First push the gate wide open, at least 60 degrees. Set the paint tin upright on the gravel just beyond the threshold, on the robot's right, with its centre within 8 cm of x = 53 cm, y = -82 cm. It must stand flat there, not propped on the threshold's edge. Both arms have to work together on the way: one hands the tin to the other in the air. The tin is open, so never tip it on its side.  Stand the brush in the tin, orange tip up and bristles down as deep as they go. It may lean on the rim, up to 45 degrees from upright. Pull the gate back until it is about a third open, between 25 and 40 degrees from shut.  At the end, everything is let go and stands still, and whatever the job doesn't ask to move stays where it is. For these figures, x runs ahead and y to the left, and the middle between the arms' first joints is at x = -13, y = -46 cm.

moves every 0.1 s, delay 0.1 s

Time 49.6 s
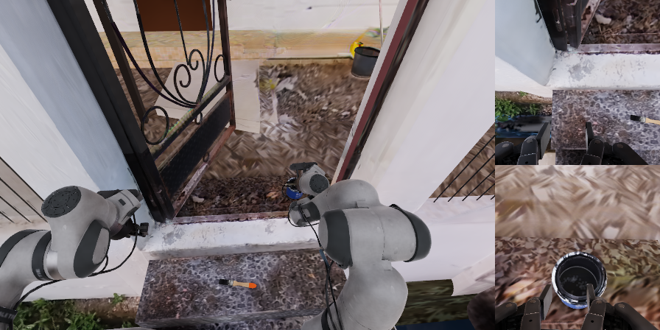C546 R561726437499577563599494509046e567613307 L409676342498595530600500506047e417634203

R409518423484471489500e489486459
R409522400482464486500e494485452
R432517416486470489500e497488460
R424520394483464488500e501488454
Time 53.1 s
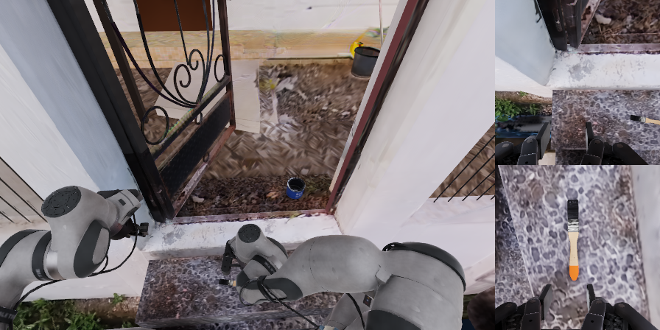C546 R502749333500600500513500599046e569606275 L409676342498595530600500506047e417634203

R498553501500499500500
R498546501
R497545502
R496540503
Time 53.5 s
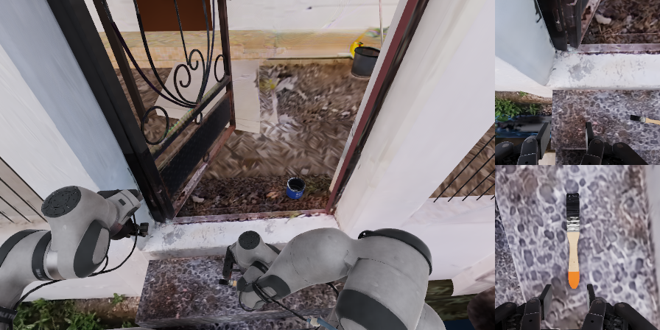C546 R503761332500600500513500599046e559607282 L409676342498595530600500506047e417634203

R495537504501498500500
R494529504
R494526505
R494522505
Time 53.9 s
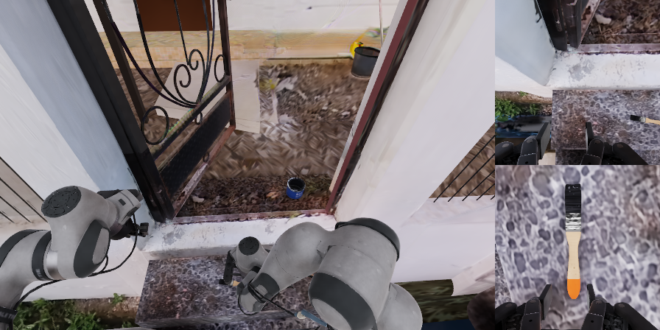C546 R503770332501600500512500599046e551609289 L409676342498595530600500506047e417634203

R494520505
R495518504
R495515503
R495514503
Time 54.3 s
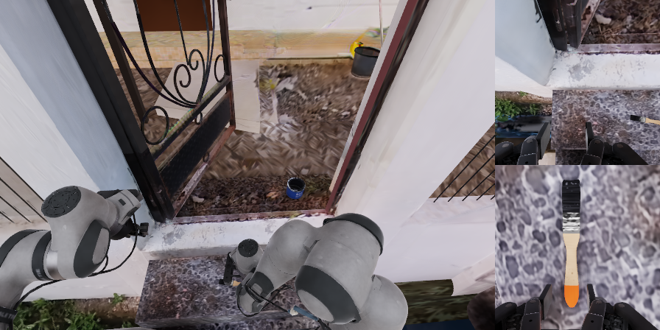C546 R503775333501600500512500599046e546611293 L409676342498595530600500506047e417634203

R495513502
R495514502
R494513502
R494510502
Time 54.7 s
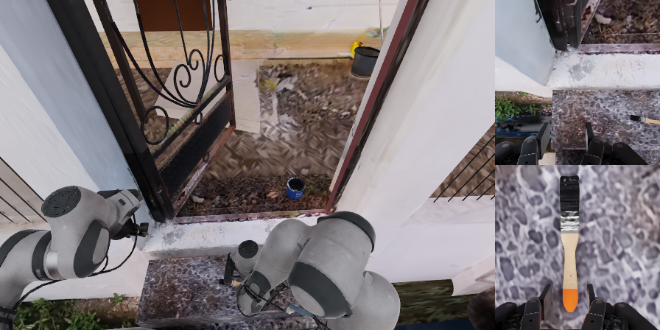C546 R503777333501600500512500599046e543613295 L409676342498595530600500506047e417634203

R494508501
R494505501
R494504501
R494504501
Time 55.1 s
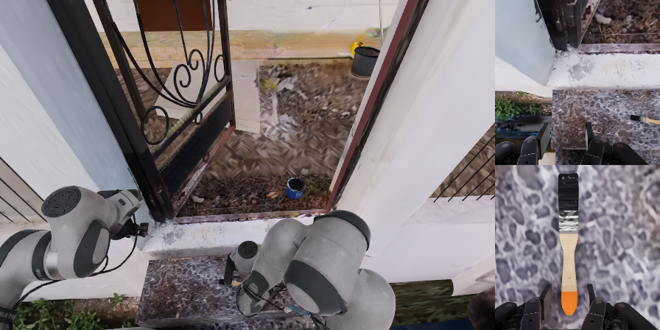C546 R503779333502600500512500599046e542614296 L409676342498595530600500506047e417634203

R494504501
R496504500
R498503500
R499502501
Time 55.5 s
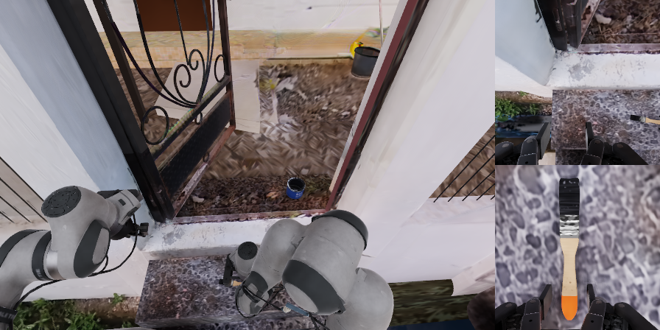C546 R502779333501600500511500599046e541614297 L409676342498595530600500506047e417634203

hold
hold
hold
hold
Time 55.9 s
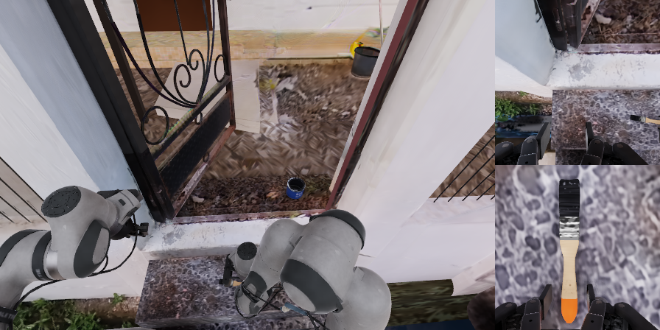C546 R501780333501600500511499599046e540614297 L409676342498595530600500506047e417634203

hold
hold
hold
hold
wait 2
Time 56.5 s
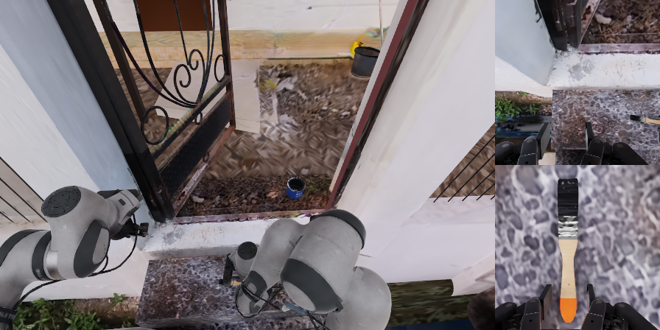C546 R502780334501600500511500599046e540614297 L409676342498595530600500506047e417634203

R500499499500500500460
R500499499500500500460
R501499499500500500460
R501499499500500500467
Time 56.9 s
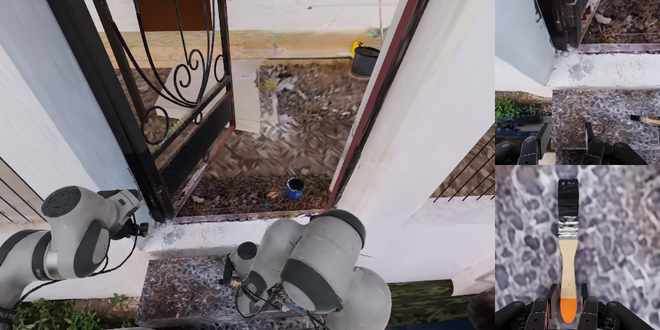C546 R501780334500600500511499599028e540614297 L409676342498595530600500506047e417634203

R501500499499500500477
R502497498499500500481
R502497498499500500481
R502497498500500500481
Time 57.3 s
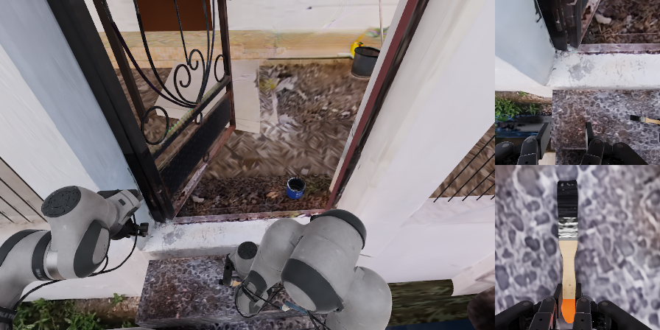C546 R501779334500600500511500599019e541614297 L409676342498595530600500506047e417634203

R502497498
R502497498
R502497498
R502497498
R502485498
R502472498
R502452498
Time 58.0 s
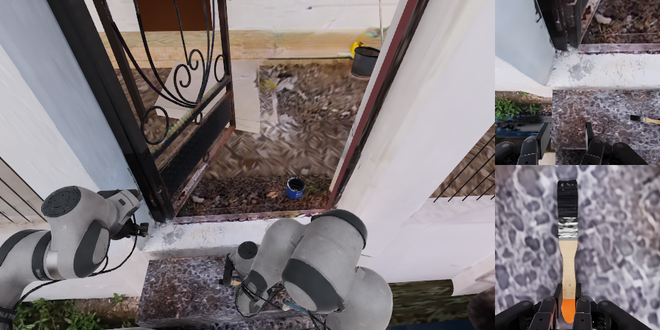C546 R501778334500600500511500599019e542613296 L409676342498595530600500506047e417634203

R503436497
R503423497
R504417496
R506420495
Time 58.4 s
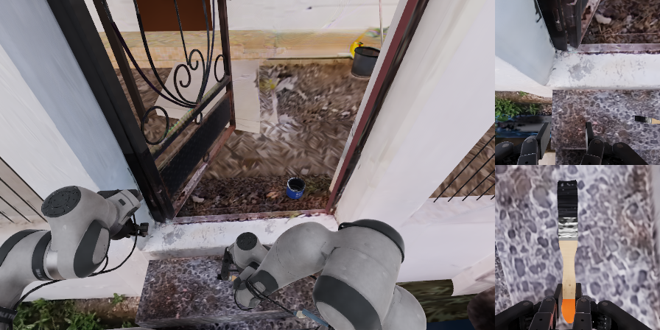C546 R500763334499600499511501599019e555608286 L409676342498595530600500506047e417634203

R507425495
R508449495
R507470497
R506488499
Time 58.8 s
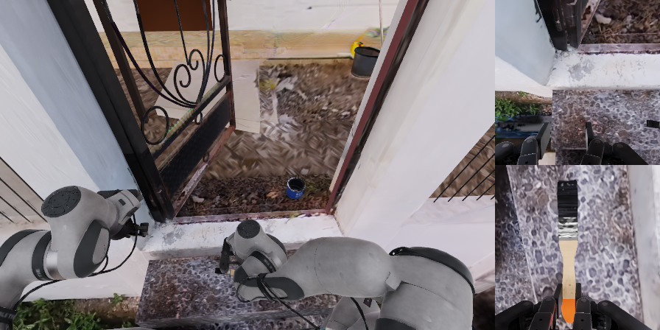C546 R500743333498600500510501600019e572606271 L409676342498595530600500506047e417634203

R506499499500501497490
R506502500500502496490
R505501501500502497490
R502501501500502497490
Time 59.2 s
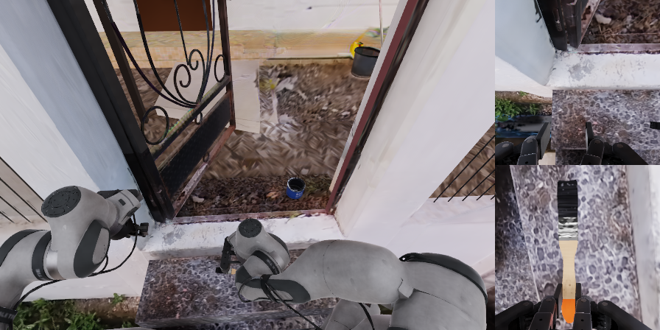C546 R501741333498600500510500599019e575606269 L409676342498595530600500506047e417634203

hold
hold
R497499501
R497499502
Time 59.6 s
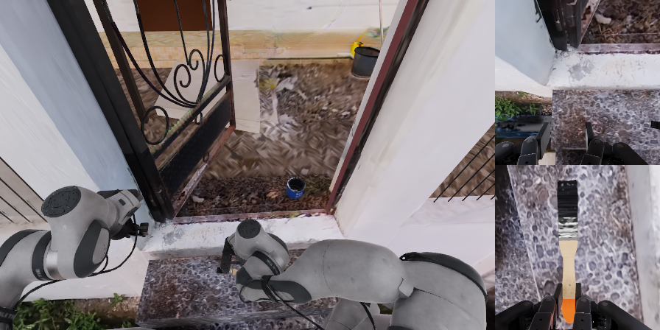C546 R502741333500600500511500599019e576606269 L409676342498595530600500506047e417634203

R498500502
R499501502
hold
hold
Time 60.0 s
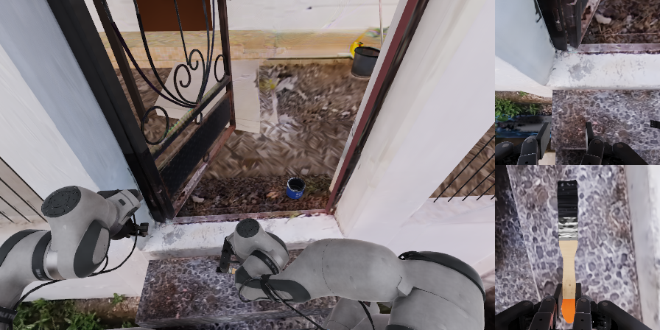C546 R502741333501600500512500599019e575606270 L409676342498595530600500506047e417634203

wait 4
R500499500e502500499
R498498502499503502490e501500499
R496497504499507503490e500500500
R493496507497513505490e498500502
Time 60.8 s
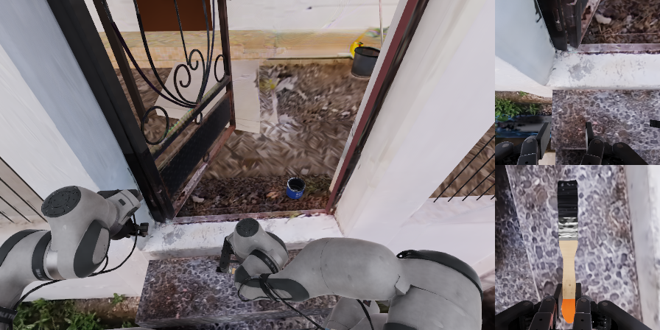C546 R502741334501600500512500599019e575606270 L409676342498595530600500506047e417634203

R489495510496518507490e496500503
R486494514494524510490e493499505
R484493520493528511490e490499507
R483491526492533513490e488499509
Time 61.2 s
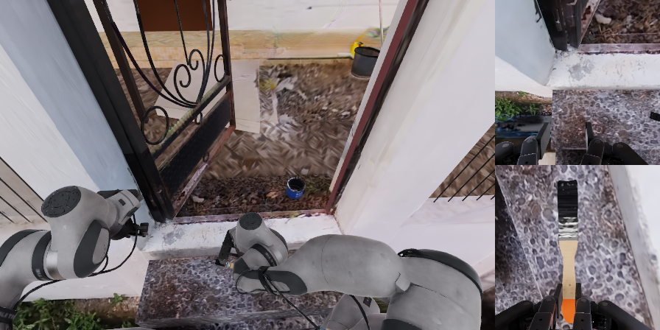C546 R499739336495600496529505596019e574606271 L409676342498595530600500506047e417634203

R482490532491537514490e486499511
R482489539491541515490e485499513
R482487546490544515490e484499515
R483486552490547516490e484500517
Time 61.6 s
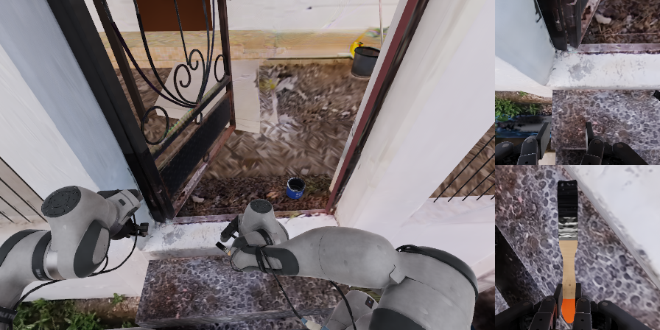C546 R494735344479597491559520578019e572606273 L409676342498595530600500506047e417634203

R485484559489549517490e484500518
R489483565488552518490e484501520
R494481571487554519490e484501521
R499480577486555520490e485502522
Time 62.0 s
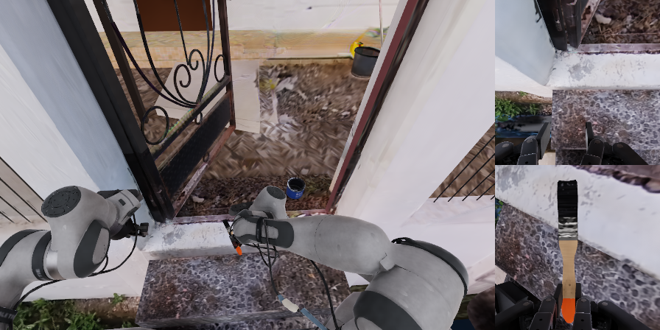C546 R489729359459591494583540539019e569606277 L409676342498595530600500506047e417634203

R506479581485556522490e486502523
R513479585485557523490e487503525
R521479588484557523490e488503525
R529479590484557524490e489504526
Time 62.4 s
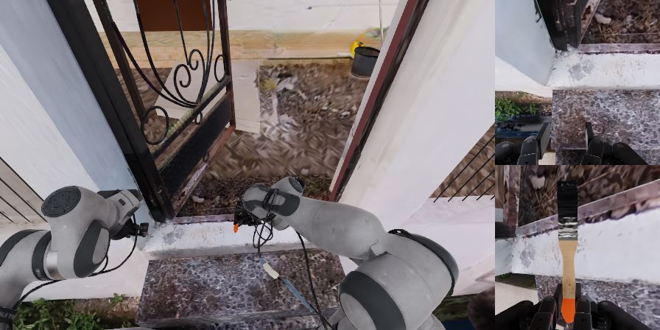C546 R490721381440579508578561484019e566606282 L409676342498595530600500506047e417634203

R537480590484557525490e490505527
R545481590484556526490e491505527
R553483587484555527490e493506527
R560484584484554528490e494506528
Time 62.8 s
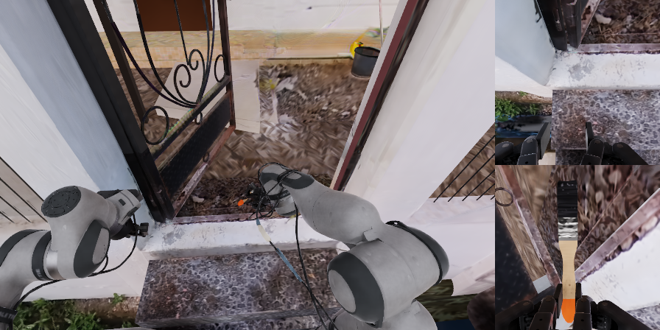C546 R498712406431565532538570439019e564607289 L409676342498595530600500506047e417634203

R566486580484553529490e495507527
R570488574485551529490e497507527
R574491568486549530490e498508526
R576493562487547530490e499508526
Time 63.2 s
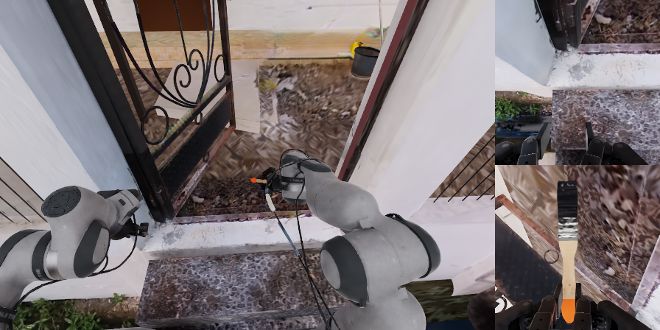C546 R515705429435550557481562424019e563609295 L409676342498595530600500506047e417634203

R576496556488544529490e500508525
R575499549489541528490e501508524
R573501542490539527490e502508523
R570503536491536526490e502508521
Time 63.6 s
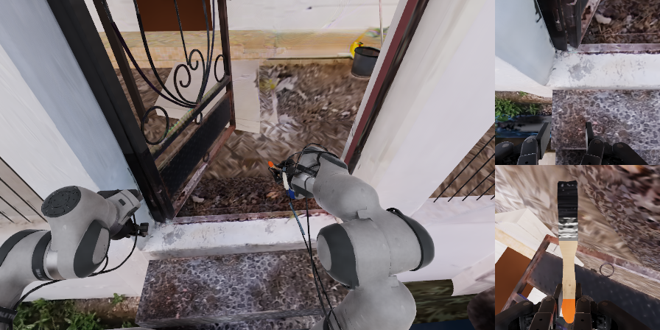C546 R535699446448538577436542436019e564611301 L409676342498595530600500506047e417634203

R567505530491533525490e503508519
R562507524492530523490e503507518
R557508520493527521490e503507516
R551510515494524518490e503506514
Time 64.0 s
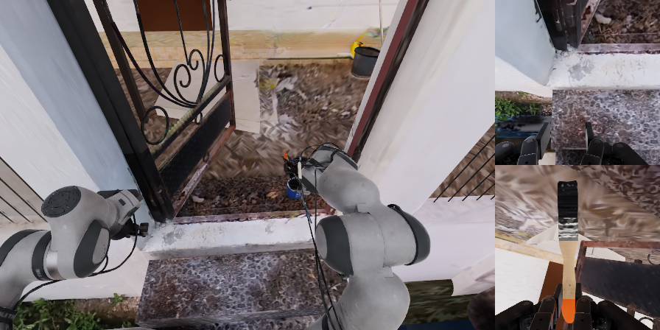C546 R552696456463531588412520456019e565612305 L409676342498595530600500506047e417634203

R544512511494520515490e503505512
R536513507494517512490e502505510
R527514503494513509490e501504508
R520514500494510506490e501503506
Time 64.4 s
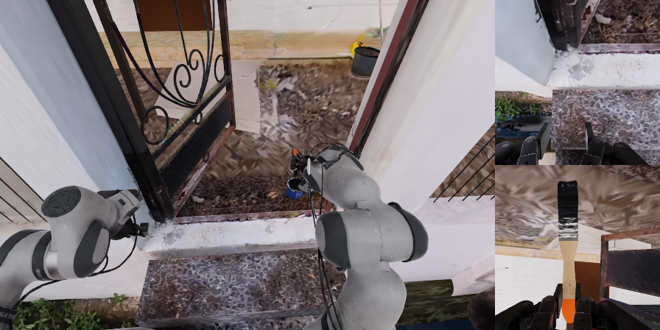C546 R561695460471527592405507468019e565613307 L409676342498595530600500506047e417634203

R515515497494508503490
R513515496495507502490
R512515496495506502490
R512515496495506501490
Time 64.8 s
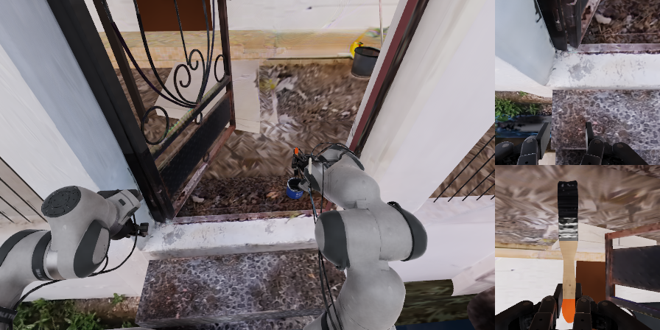C546 R563695461474527593404503472019e565613308 L409676342498595530600500506047e417634203

R512515496495506501490
R509513496496505501490
R505508498497503500490
R502504499
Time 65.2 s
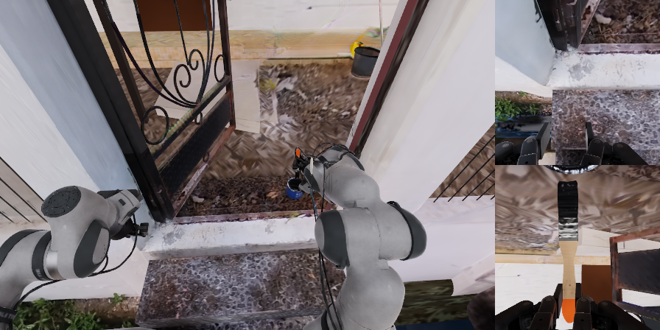C546 R566698460477530593403500476019e565614309 L409676342498595530600500506047e417634203

hold
hold
hold
hold
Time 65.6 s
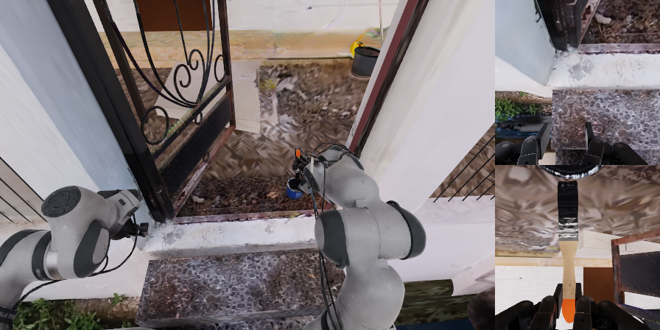C546 R566699460478531592403500477019e565614309 L409676342498595530600500506047e417634203

hold
R501514498
R501529498
R501542497
R500550496
R500549496
